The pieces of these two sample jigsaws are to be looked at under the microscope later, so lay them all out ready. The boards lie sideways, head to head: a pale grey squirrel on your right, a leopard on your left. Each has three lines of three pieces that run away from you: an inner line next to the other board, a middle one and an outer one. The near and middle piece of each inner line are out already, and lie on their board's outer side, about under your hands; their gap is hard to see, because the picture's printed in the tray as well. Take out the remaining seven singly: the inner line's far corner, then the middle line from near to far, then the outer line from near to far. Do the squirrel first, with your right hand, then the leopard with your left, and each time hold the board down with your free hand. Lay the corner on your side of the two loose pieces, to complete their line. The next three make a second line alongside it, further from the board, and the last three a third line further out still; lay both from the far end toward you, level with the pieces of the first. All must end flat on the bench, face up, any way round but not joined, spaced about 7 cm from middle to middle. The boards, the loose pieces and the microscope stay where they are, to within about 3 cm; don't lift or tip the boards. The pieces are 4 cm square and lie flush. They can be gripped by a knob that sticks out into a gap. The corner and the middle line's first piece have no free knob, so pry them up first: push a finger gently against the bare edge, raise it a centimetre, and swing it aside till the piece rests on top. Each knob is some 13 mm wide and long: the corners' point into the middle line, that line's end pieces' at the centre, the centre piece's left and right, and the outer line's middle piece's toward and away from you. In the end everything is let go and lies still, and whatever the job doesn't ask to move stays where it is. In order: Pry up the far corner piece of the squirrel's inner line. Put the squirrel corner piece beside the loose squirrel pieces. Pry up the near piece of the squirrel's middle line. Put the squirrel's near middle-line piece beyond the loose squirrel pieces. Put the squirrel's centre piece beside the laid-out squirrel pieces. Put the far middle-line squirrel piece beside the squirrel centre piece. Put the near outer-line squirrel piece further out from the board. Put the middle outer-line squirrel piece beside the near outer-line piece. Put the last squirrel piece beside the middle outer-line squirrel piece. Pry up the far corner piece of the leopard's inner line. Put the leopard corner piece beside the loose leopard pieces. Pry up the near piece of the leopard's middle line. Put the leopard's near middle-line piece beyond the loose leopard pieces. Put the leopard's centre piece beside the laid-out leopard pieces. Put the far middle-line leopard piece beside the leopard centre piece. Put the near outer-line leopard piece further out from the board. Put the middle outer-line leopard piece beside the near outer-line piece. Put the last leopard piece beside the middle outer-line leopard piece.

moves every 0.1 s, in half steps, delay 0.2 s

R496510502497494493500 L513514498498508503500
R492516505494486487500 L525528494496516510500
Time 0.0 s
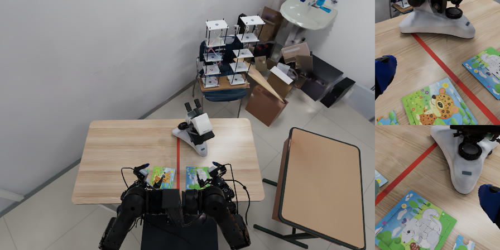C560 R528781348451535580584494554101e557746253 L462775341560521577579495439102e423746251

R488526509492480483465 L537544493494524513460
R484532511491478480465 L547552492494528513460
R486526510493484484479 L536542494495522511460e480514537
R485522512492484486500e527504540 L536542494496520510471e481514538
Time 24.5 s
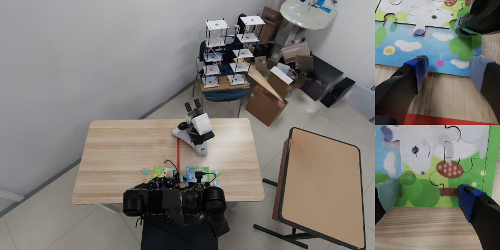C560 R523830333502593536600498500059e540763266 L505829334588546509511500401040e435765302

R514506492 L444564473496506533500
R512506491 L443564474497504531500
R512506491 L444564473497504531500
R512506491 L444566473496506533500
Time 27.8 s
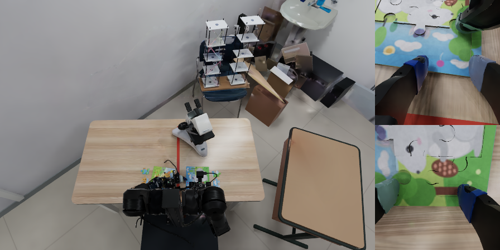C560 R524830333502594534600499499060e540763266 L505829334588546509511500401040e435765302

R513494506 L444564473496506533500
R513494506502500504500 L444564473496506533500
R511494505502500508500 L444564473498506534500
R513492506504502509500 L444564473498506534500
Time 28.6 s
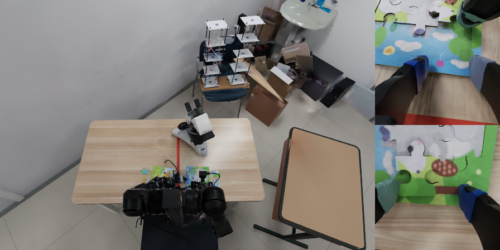C560 R524829333489593534599512499060e543762265 L505829334588546509511500401040e435765302

R506496494 L444566473496506533500
R505498491 L444564473496504533500
R505498489 L444564473496506533500
R500496493501500484500 L444564473496506533500
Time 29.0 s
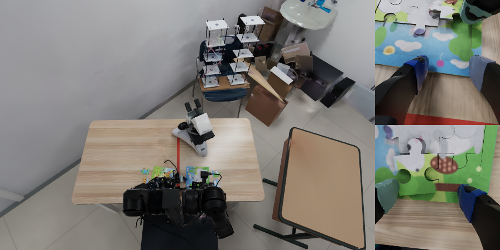C560 R524828332484592535598517499060e544761263 L505829334588546509511500401040e435765302

R496494500501500472500 L444564473496506533500
R490494505503488480500e487506506 L444564473497506531500
R473492514507472497500e502504508 L444566473496506533500
R473492514505480503500 L444566473496506533500
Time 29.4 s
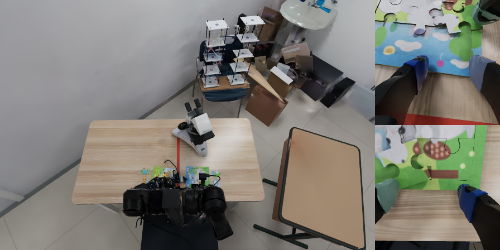C560 R526829329498595532600502501060e543761263 L505829334588546509511500401040e435765302

R479492515505478503500 L444564473496506533500
R477490514506470501500 L444564473498506534500
R480490513506478501500 L444564473498506534500
R485498512503490502500 L444564473496506533500
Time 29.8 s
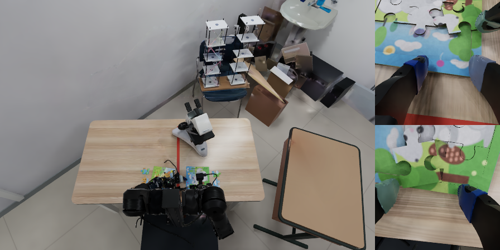C560 R522829329492595532598502518060e544761264 L505829334588546509511500401040e435765302

R487502513505496503500 L443566474496504533500
R487500513505498503500 L444564473497504531500
R485494512505498503500 L444564473497506531500
R485494512505496503500 L444566473496506533500
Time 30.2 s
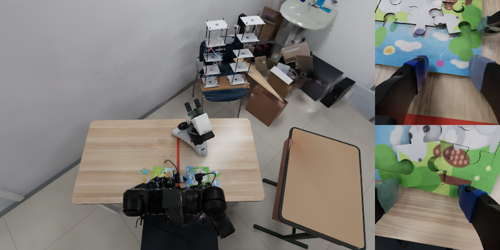C560 R522830329492595531598502521060e545761265 L505829334588546509511500401040e435765302

R485494512504496505500 L444566473496506533500
R485494512504498505500 L444564473496506533500
R487494513505498503500 L444564473496506533500
R488494512505498503500 L444564473498506534500
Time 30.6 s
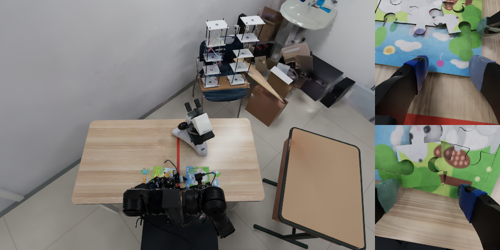C560 R522830329492595531598502522060e545761265 L505829334588546509511500401040e435765302

R489494510 L444564473498506534500
R491496506 L444564473496506533500
R494496506 L444564473496504533500
R496496502 L444566473496504533500
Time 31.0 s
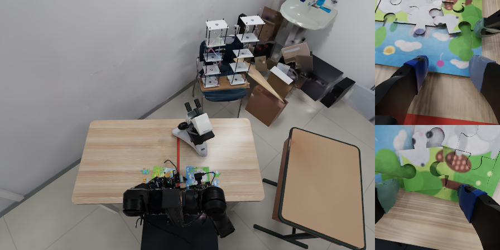C560 R522830330491594532597502522060e545761265 L505829334588546509511500401040e435765302

L444566473497506531500
L444564473497506531500
L443564474498506534500
L444564473498506534500
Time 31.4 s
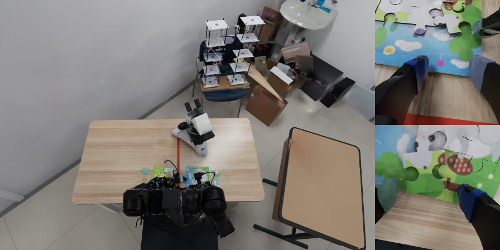C560 R521829331490594533597502522060e545761265 L505829334589546509511500401040e435765302

L444564473498506534500
L444564473496506533500
L444564473496506533500
R496504502500490500500 L444566473496506533500
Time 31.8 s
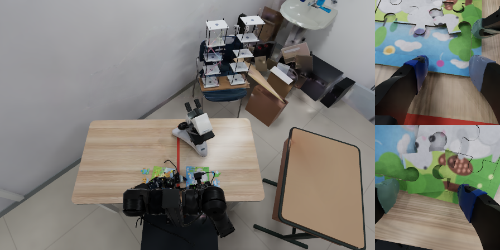C560 R521829331490594533597502522060e545761265 L505829334588546509511500401040e435765302

R493506503500478500500 L444566473496506533500
R498508503501484498500 L444564473496506533500
R503510502 L444564473498506534500
R502508501 L444564473496506533500
R503506499 L444564473496506533500
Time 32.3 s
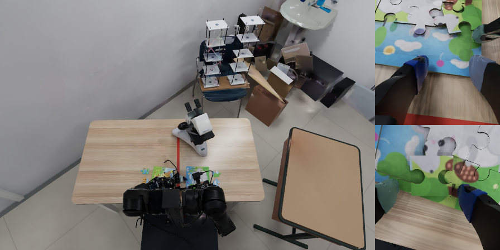C560 R519830331487594532595503532060e546761267 L505829334588546509511500401040e435765302

R504506498498500499474 L444564473496504533500
R504506498498500499474 L444564473496504533500
R503506495497500501485 L444564473496506533500
R503504495497500501493 L444566473497506531500
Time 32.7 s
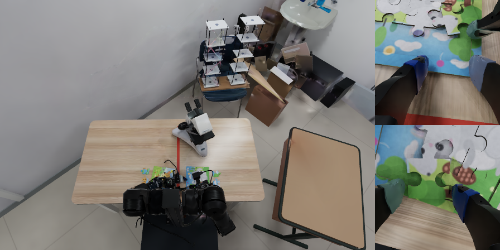C560 R519830332487593534595502532041e546761267 L505829334588546509511500401040e435765302

R503504495498500499493 L444564473497504531500
R503504495498502499494 L444564473498506534500
R502504497498502499504 L444566473498506534500
R503504495498500499490 L444564473496506533500
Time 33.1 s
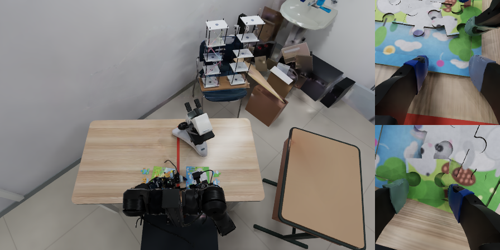C560 R519830332486593533595502532041e547761267 L505829334588546509511500401040e435765302

R503504495 L444564473496506533500
R503504495498500499504 L444564473496506533500
R501496498 L444564473496506533500
R502490501 L444564473496506533500
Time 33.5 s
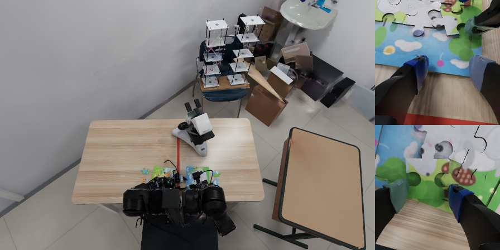C560 R519830332486593533595502532041e547761267 L505829334588546509511500401040e435765302

R500476500 L444566473496506533500
R501462503 L444564473496506533500
R501470506 L444564473496506533500
R503486507 L444566473496506533500
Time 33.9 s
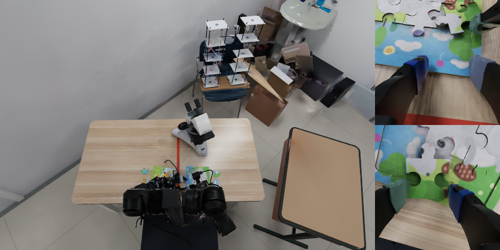C560 R519827331486594531594503533041e547761267 L505829334588546509511500401040e435765302

R502496504 L444564473496506533500
R503498502 L444564473496506533500
R503496502 L444564473498506534500
R502496504 L444564473498506534500
R502498504 L444564473496506533500
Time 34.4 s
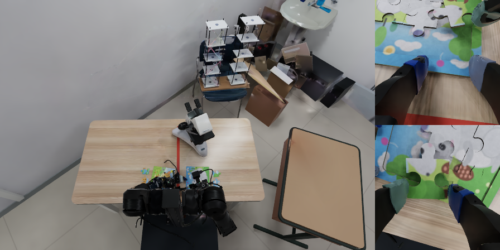C560 R519825332486594532594503533041e547761266 L505829334588546509511500401040e435765302

L444564473497504531500
L444564473497504531500
R520496510500504500500 L444566473496504533500
R537494516500508500500 L444564473496506533500
R558492524501510498500 L444564473497506531500
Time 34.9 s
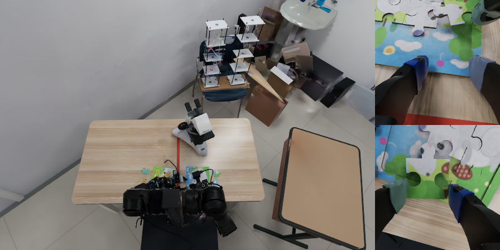C560 R520825332487594532595503532041e548761266 L505829334588546509511500401040e435765302

R567494529501510498500 L444566473497504531500
R567494529501510498500 L444566473496504533500
R565498528501510498500 L444564473498506534500
R567500529501510498500 L444564473498506534500
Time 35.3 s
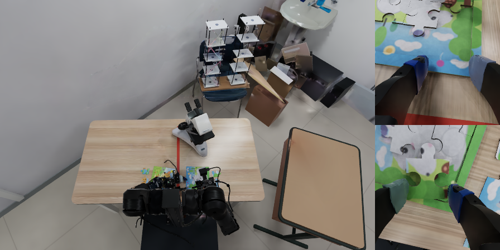C560 R532824337489594533597503524041e552760268 L505829334588546509511500401040e435765302

R573500531501510498500 L444564473496506533500
R573498533501510498500 L444566473496504533500
R573498533501510498500 L444566473496504533500
R571498534501510498500 L444564473496506533500
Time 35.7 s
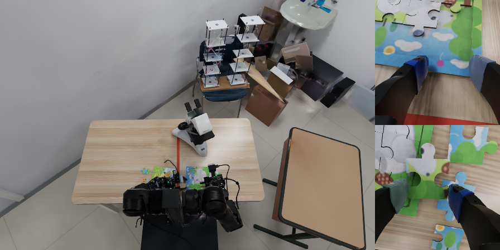C560 R543824341491594533598503518041e555759271 L505829334588546509511500401040e435765302

R571504534501512498500 L444564473497506531500
R564508533503510499500 L444564473496504533500
R554508526503508499500 L444564473496506533500
R540504520500506500500 L444564473496506533500
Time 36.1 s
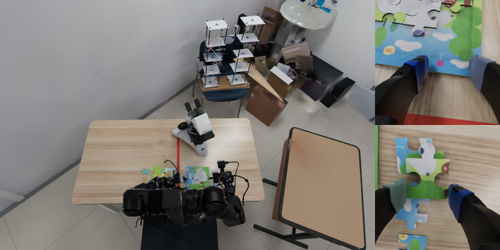C560 R557825347494594533599503511041e558758276 L505829334588546509511500401040e435765302

R528508515500506500490 L444566473496504533500
R524512515502506501504 L444564473496504533500
R520512510 L444564473497506531500
R515510509502502501490 L444564473497506531500
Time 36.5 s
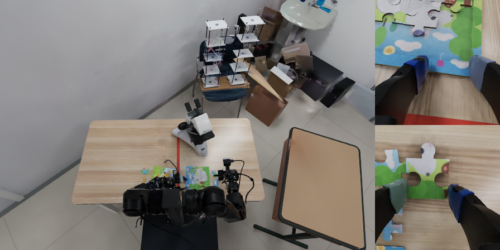C560 R565827350496594533600502506041e559758280 L505829334588546509511500401040e435765302

R513508510 L444566473496506533500
R509506508500502500504 L444566473496506533500
R504508505 L444564473496506533500
R501514503 L444564473498506534500
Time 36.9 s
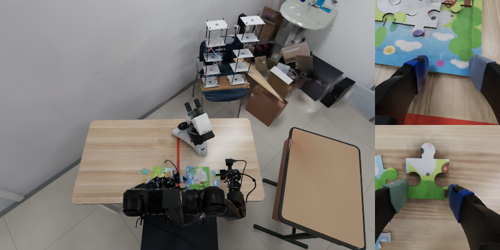C560 R568828351496594534600503504041e559759282 L505829334588546509511500401040e435765302

R496514500500498500490 L444564473498506534500
R493510500 L444564473496506533500
R492504502502498501514 L444566473496506533500
R494502501502500501509 L444564473496504533500
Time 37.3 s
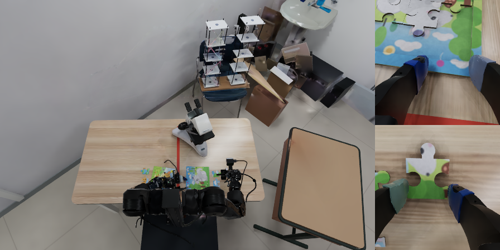C560 R569830352497594534600502503041e559759283 L505829334588546509511500401040e435765302

R496504500 L444564473496504533500
R496504500 L444564473496506533500
R496502500 L444564473497506531500
L444566473497506531500
